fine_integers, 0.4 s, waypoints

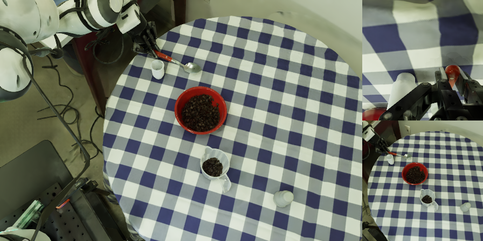R 632 345 27, 21 -42 -88, 87 49 -2, 17. Camera 346 -188 928, 21 29 -93, 80 -60 0
63224,34485,2680,13622,23353,-3676,1748

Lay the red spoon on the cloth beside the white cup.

64022,34885,1625,13513,23241,-3500,0
